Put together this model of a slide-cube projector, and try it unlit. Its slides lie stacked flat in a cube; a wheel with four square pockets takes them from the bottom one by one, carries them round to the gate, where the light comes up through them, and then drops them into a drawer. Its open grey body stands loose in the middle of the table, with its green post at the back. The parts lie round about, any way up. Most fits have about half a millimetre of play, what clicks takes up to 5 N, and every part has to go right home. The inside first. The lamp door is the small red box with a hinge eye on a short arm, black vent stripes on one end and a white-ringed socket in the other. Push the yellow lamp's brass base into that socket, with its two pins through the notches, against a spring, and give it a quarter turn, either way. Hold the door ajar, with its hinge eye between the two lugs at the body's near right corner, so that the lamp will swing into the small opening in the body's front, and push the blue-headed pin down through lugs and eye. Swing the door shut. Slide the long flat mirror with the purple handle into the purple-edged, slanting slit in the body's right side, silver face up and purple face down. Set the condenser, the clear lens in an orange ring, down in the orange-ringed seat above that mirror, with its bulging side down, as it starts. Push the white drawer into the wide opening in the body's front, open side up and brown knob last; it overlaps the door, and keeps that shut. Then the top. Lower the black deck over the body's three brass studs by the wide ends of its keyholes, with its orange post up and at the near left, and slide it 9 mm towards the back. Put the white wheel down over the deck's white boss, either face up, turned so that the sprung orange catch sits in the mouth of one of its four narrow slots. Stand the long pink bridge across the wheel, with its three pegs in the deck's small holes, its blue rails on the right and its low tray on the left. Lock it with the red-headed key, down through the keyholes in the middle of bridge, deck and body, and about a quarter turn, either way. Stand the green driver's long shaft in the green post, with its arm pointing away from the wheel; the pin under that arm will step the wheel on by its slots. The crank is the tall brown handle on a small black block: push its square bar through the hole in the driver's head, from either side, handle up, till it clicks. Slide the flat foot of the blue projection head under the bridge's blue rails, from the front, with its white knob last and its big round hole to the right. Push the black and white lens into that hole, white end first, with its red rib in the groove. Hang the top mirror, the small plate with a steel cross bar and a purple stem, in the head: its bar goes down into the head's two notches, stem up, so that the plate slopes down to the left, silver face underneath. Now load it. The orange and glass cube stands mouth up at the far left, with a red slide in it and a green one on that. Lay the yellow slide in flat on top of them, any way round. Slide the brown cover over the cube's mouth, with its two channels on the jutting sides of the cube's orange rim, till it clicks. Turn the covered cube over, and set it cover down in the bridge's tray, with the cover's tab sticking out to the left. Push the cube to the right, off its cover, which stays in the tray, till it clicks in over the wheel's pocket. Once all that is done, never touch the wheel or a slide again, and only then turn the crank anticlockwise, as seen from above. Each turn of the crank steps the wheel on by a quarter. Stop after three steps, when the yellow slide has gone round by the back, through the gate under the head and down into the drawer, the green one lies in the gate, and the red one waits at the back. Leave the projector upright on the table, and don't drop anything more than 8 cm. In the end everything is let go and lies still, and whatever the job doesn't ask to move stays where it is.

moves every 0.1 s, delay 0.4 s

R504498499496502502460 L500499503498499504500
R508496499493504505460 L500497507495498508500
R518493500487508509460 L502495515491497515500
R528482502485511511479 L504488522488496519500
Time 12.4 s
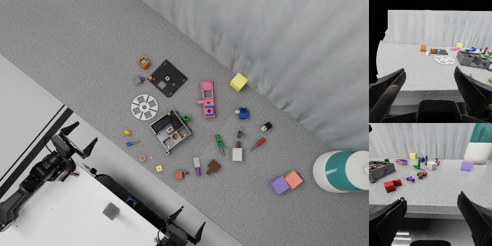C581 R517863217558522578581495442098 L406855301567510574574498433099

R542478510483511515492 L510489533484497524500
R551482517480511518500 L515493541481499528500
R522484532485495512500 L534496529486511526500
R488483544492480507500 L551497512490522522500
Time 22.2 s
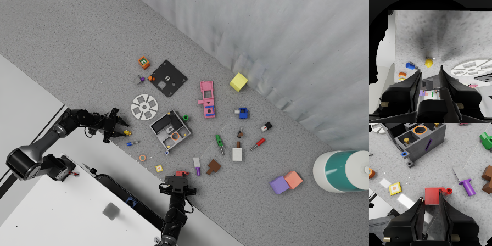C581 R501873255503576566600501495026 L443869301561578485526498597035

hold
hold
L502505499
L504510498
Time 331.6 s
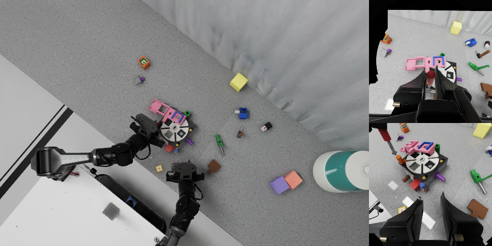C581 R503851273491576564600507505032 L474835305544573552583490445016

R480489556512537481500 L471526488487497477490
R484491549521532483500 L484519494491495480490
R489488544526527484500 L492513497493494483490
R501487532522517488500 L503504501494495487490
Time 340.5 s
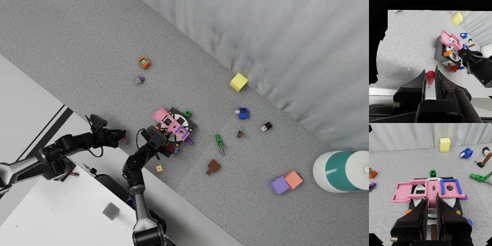C581 R491853299552557564576502435014 L444850299569565531571446455016

hold
hold
hold
hold
hold
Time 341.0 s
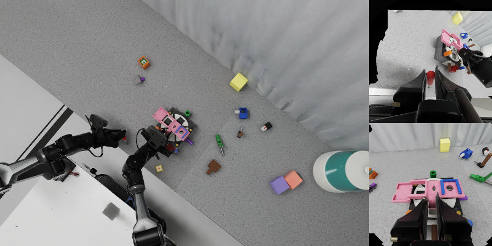C581 R492853300552557563576502435014 L444850299569565531571446455016

R500502500
R500505500
R500507499
R500509499
R499509499
R498509500
R498506500
R498505500
R498505500
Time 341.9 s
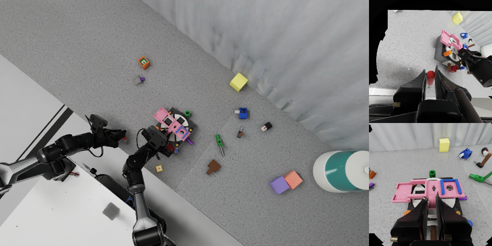C581 R492854299553557563576501435014 L444850299569565531571446455016

R498505499
R499504499
R500502500
hold
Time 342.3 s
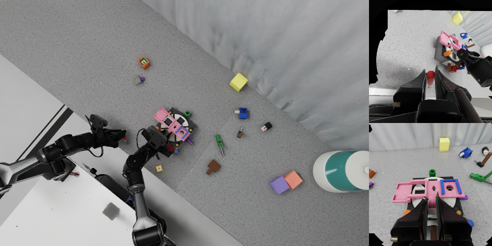C581 R492854300553557563576502435014 L444850299569565531571446455016

hold
hold
hold
R500501501
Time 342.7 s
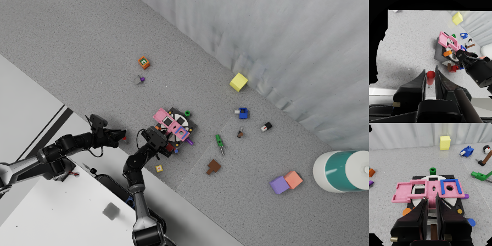C581 R491856299552557563576502435014 L444850299569565531571446455016

R500502501
R500502500
hold
R501502500
R501502501
R501502501
R501502500
R500503500
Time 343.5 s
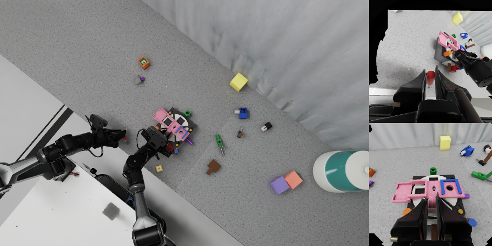C581 R491856300552557563576502435014 L444850299569565531571446455016

R500505500
R500504500
R500504499
R500504500
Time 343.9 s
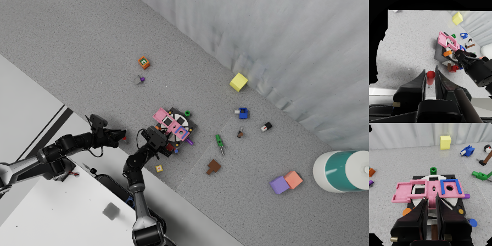C581 R491856300552557563576502435014 L444850299569565531571446455016

R500504500
R500503499
R500503499
R500503499
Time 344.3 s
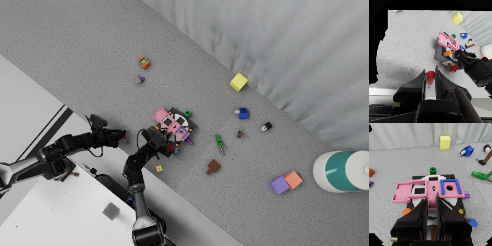C581 R492856300553557563576502435014 L444850299569565531571446455016

R500503500
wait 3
R500500500500500500524
R500499500500500500524
R500499500500500500518
R501497499
R501497499
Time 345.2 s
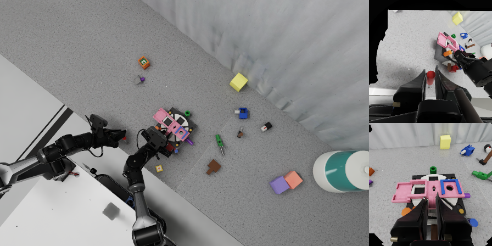C581 R491857300552557563576502435018 L444850299569565531571446455016

R501497499
R501497499
R501497499
R501498499
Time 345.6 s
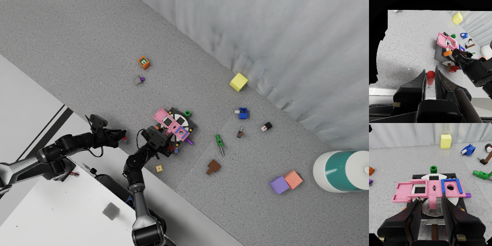C581 R491857300552557564576502436036 L444850299569565531571446455016

R501498499
R501498499
R501498499
R501498499
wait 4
R496492496
R493483492
R499482481492502502500 L507496501501502503490
R507484473484504505500 L514492501502504505490
R514497464474502512500 L527485503504506510490
